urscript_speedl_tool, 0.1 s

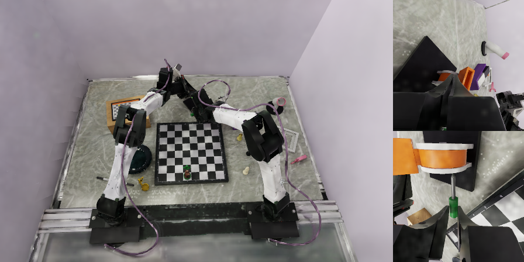R 20 886 640, -5 75 65, 47 60 -65, 14. L 15 862 753, 76 37 53, 54 -81 -21, 0. Camera 953, 2 86 52, 100 -2 0

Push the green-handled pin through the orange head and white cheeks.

speedl(in_tool([-0.002, 0.005, 0.001, 0.00, 0.00, 0.00]), a=5) # right
rq_move(255) # right
speedl(in_tool([0.000, 0.000, 0.000, 0.00, 0.00, 0.00]), a=5) # left
rq_move(254) # left
